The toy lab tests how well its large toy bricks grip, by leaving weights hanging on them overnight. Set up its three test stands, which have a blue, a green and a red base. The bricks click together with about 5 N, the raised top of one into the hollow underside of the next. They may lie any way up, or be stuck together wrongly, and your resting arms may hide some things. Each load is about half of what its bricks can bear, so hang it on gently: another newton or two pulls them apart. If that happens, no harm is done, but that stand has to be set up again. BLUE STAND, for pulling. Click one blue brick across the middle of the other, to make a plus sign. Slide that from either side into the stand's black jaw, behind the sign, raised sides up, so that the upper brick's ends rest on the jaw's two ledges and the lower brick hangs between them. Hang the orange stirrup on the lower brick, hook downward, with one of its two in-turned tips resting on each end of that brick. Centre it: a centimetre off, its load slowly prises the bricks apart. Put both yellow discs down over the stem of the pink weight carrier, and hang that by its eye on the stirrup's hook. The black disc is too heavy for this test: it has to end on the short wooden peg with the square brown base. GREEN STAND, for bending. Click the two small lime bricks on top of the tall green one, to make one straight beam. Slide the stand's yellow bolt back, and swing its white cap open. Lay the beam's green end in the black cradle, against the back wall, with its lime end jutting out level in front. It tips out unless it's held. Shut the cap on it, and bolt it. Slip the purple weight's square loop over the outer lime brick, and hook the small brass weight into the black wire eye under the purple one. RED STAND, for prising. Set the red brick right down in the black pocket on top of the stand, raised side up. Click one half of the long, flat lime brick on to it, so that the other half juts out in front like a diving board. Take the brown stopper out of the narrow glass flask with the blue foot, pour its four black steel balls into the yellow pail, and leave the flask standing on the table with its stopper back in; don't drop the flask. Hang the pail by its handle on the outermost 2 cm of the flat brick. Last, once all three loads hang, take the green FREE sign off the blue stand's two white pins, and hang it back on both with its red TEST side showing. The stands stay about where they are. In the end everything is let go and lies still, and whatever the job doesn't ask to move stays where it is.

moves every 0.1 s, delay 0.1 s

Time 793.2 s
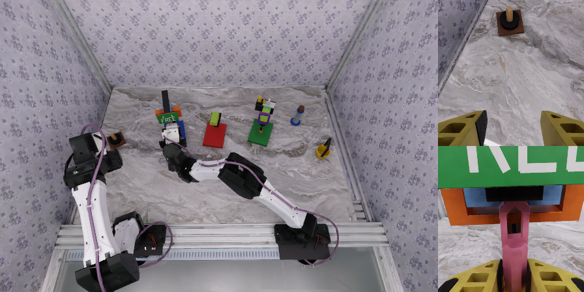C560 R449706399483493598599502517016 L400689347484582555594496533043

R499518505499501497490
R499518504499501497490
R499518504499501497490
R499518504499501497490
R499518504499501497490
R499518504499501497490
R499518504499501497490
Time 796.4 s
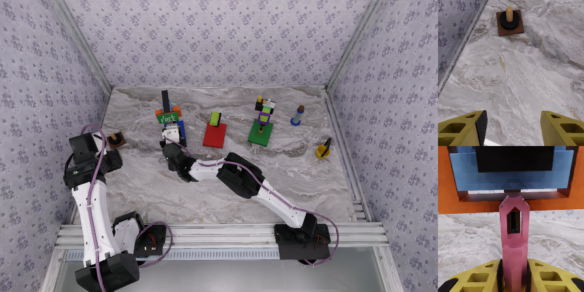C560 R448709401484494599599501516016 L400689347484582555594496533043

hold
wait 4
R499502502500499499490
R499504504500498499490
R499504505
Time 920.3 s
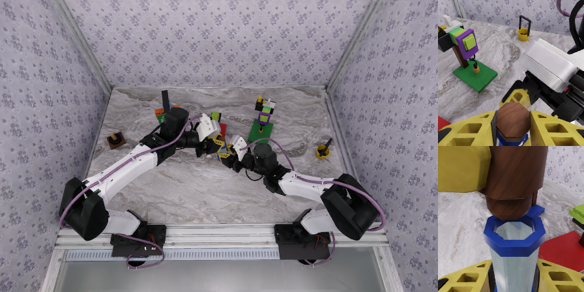C560 R500698364418517555556499583027 L502680365586548518521497402024

hold
hold
L501502501
L501504502
L501506502
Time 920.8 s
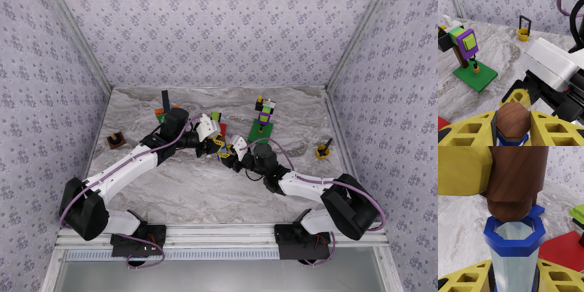C560 R500698364418517555556499583027 L502681365586547518521498402024

L501507502
L500506501
L500506501
L500505501
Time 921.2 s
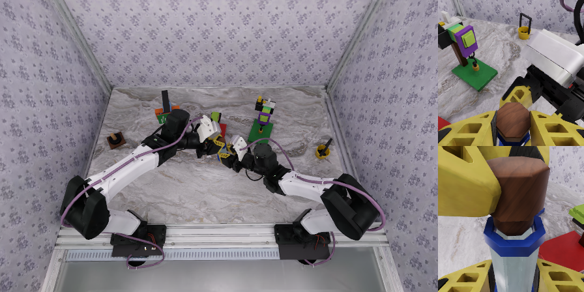C560 R500698364418517555556499583027 L502683365586548518521497402024

L500506501
L500505501
L500506501
L500504501
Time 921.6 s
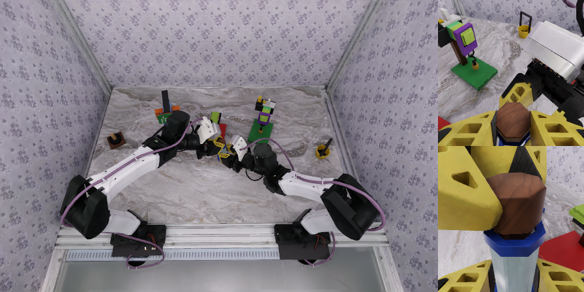C560 R500698364418517555556499583027 L502685365586548518521498402024

L500502501
hold
hold
hold
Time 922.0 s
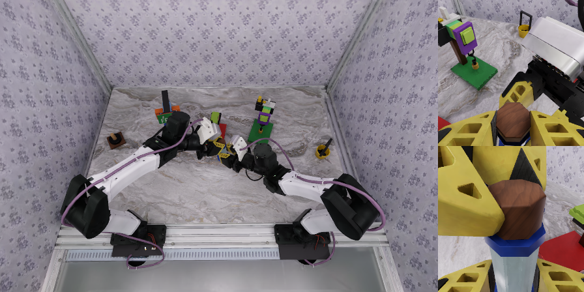C560 R500698364418517555556499583027 L502685365586547518521498402024

L500501501500500500524
L500501500500500500524
L500501500500500500516
hold
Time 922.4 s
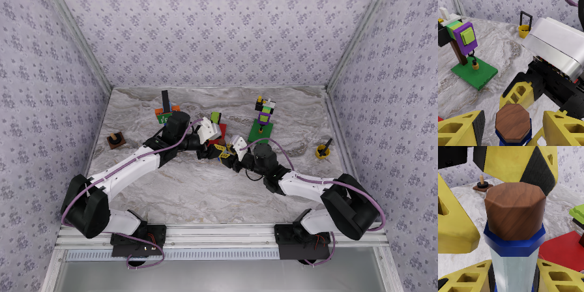C560 R500698364418517555556499583027 L502685365586547518521498402047

L495498497498501500500
L491495494497502499500
L479489490497502499500
L469484485497502499500
L463480482
L464480479498502499500
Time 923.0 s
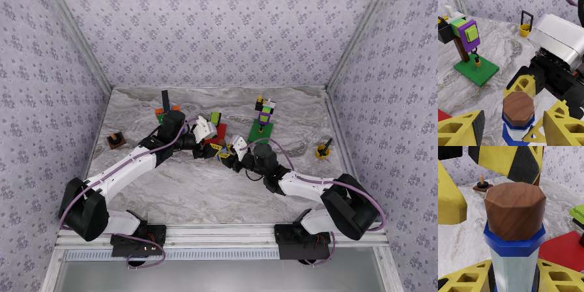C560 R500698364418517555556499583027 L496682365586547519523498403047

L466490484496498502500
L467499490494493505500
L465506492490487506500
L462508493488482506500
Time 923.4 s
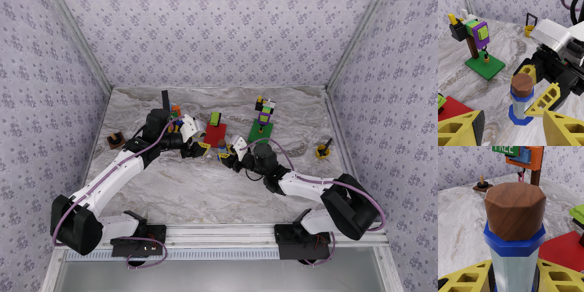C560 R500698364418517555556499583027 L488679364585548522527498404047

L456510494487478506500
L453511494486475506500
R509513503497504497490 L452513494486474506500
R518525506494507494490 L452514492486474507500
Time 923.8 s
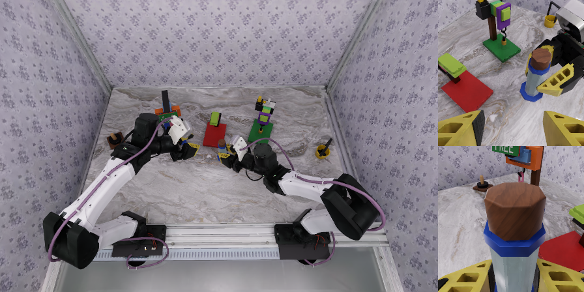C560 R500699363418518555556499583027 L475681363576554536548493412047

R517524506494507494490 L464512493489480505500
R527514511495511495490 L468512493490482504500
R537505517497515496490 L469512492490483504500
R548500520497519497490 L466511492490482504500
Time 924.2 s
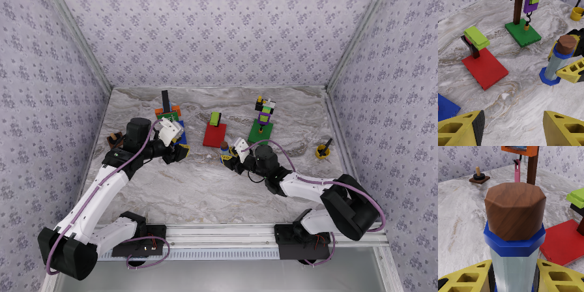C560 R506702364422521559560500580027 L466683362566561545562490422047

R537502516497516497490 L473507493492485502500
R538506513496516497490 L472508492493485502500
R541510512495517496490 L470509492492484503500
R551509513494520496490 L466510492492482503500
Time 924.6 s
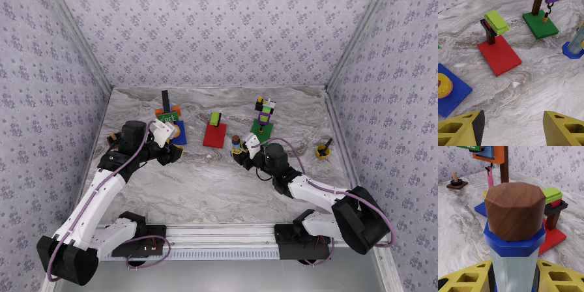C560 R516699368431520570571498571027 L458685362558564550572489432047

R553505512495521497490 L464509492492481503500
R554507509494521498490 L463509491492480503500
R552511507493521498490 L464509491492480503500
R553514504492522499490 L463511491491479503500
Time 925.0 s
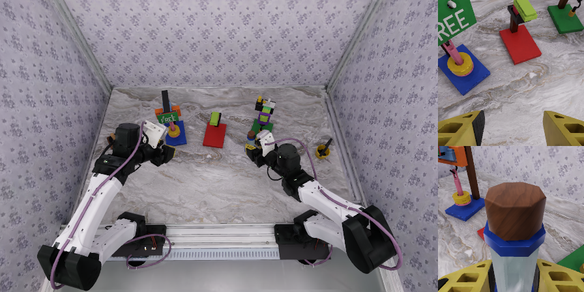C560 R531696372445519581583497556027 L449687362546568556583489445047

R553514502492522500490 L460512491491478503500
R546514501492520501490 L464512490491480503500
R545514500492519501490 L461509490492479503500
R545515498492519500490 L458506490492477504500
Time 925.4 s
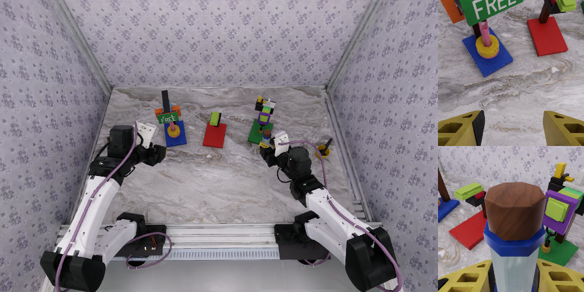C560 R544695372460519590591499541027 L440689361534573559592489461047

R549515498493521500490 L453507488492474504500
R550513498493522500490 L451507486491473504500
R548508504494522500490 L454503487494475505500
R546502509494521500490 L457500488496477507500
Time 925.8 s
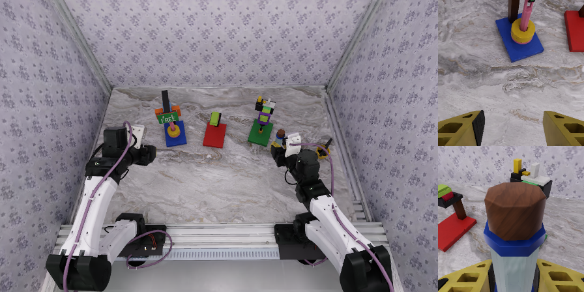C560 R557695372477519595597500524027 L426692360516579560598492485047

R541495515497519501490 L471497489498484505500
R537485520501517502490 L482495490499490503500
R532481526503515502490 L489495490499493501500
R529478530504514501490 L492494491499495500500
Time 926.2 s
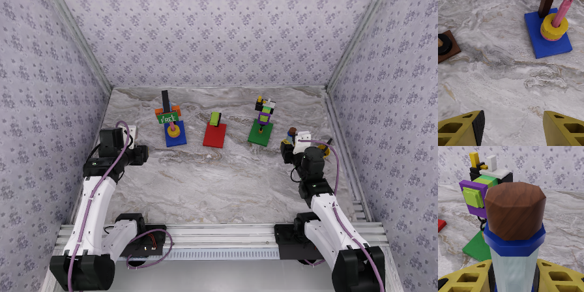C560 R568697376491524597600500509027 L421693359507580560600496494047

R526476536505513501490 L493494491499495500500
R525475541506512501490 L494494491500495500500
R525478544507511501490 L494494491500496500500
R526481546507510501490 L495493492500496500500
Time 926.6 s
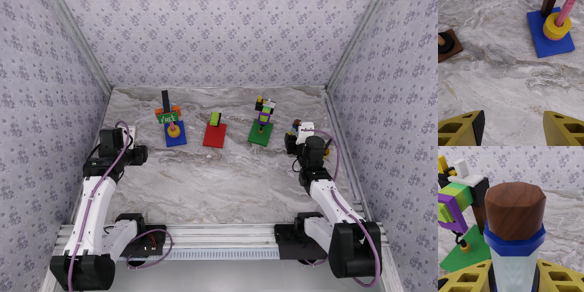C560 R573697386499527596600500501027 L420693359506580560600496495047

R526485546508510501490 L495494492500496500500
R526487547508510501490 L495493492500496500500
R526490547508509501490 L496494492500496499500
R528493547508509501490 L496493492500496499500
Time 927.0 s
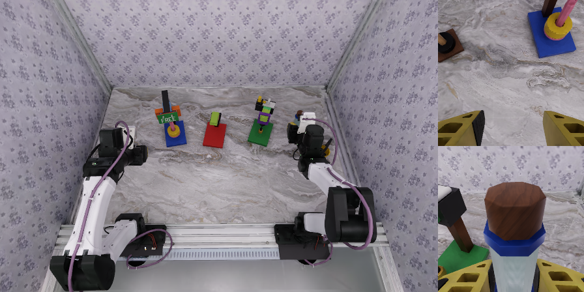C560 R578700397504527596600500496027 L420693359506580560600497495047

R524490535508508501490 L496494492500497499500
R523494533507508501490 L496494492500497499500
R524498535507508501490 L496494492500497499500
R522496531506508501490 L496494492500497500500
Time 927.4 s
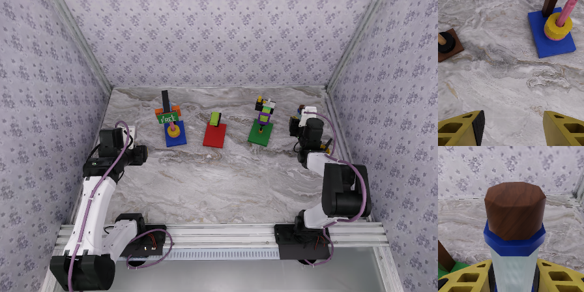C560 R582703407508526596600500492027 L420693359506580560600496495047

R525504529505508501490 L496493492500497500500
R527506530506508500490 L496493492500497499500
R525503528506508500490 L496494492500497499500
R526509527505508500490 L496494492500497500500
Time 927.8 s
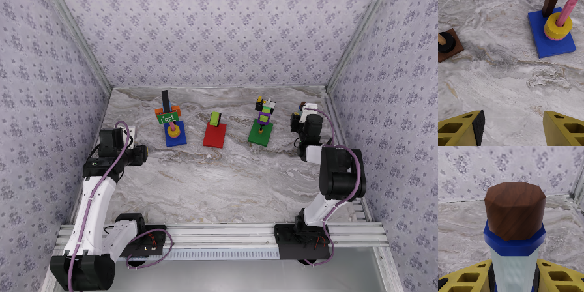C560 R588710415512526596599500488027 L420693359506580560600496495047

R527511528506508500490 L496494492500497500500
R526508527506508500490 L496494492500497499500
R528515524505508500490 L496493492500497499500
R528517523505508500490 L496494492500497499500
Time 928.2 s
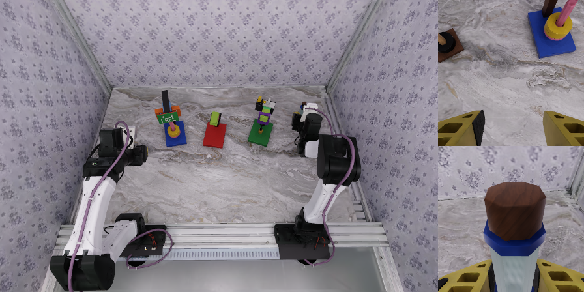C560 R592717421515526595599500485027 L420693359506580560600496495047

R525512522505507500490 L496493492500497500500
R525516519504507500490 L496494492500497500500
R525518517505507500490 L496494492500497499500
R523520515505507500490 L496494492500497499500
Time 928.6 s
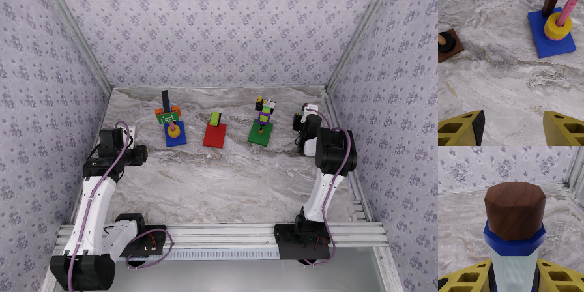C560 R596724426517525595598500482027 L420693359506580560600496495047

R520523510504507500490 L496494492500497499500
R515516507504506500490 L496494492500497500500
R514519504502505501490 L496493492500497500500
R513522502499505501490 L497494493
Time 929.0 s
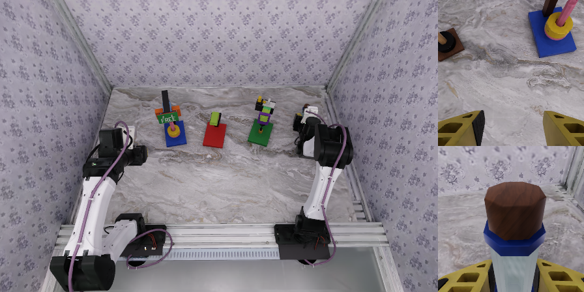C560 R598727428519519596598500481027 L420693358505580560600496496047

R512526500497505502490 L496494494
R512526499496505502490 L497494494
R512526499495505502490 L497494494
R508521499495503502490 L497494495
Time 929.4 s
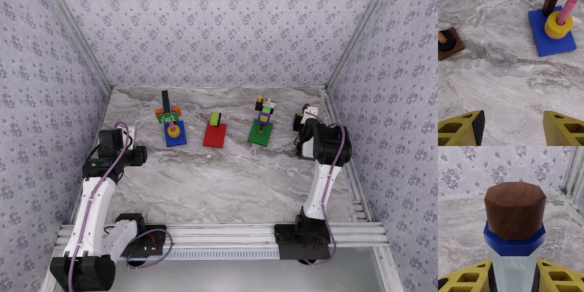C560 R598727429519516597598500481027 L420693358505580559600496496047

R505518500495502501490 L497494495
R502516501495501501490 L497494495
R500514502496500501490 L497494495
R499512502496500501490 L497494495
R499510503497499500490 L497493496
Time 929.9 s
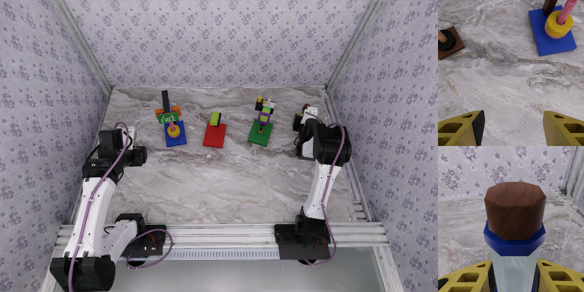C560 R598727429519515597598500481027 L420693358505580559600496496047

R498508503497499500490 L497494498
R496505504497498500490 L498495499
R496506504497498500490 L498497500
R496506504497498500490 L499497500
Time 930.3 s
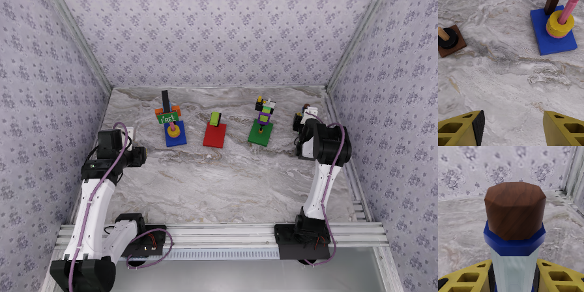C560 R598727429519515597598500481027 L420692357505581559600496497047

R496506504497498500490 L499496500
R496506504497498500490 L499496501
R496506504497498500490 L499496501
R497506503 L499496501
R499506502 L499496501
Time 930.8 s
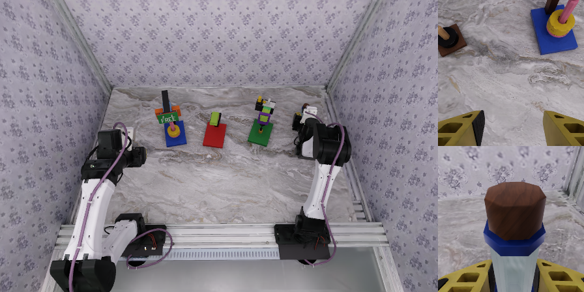C560 R597727430517516597598499483027 L419692357504581559600496497047

R500506500 L499496501
R501506499 L499496501
R501506499 L499497501
R501506499 L500498500
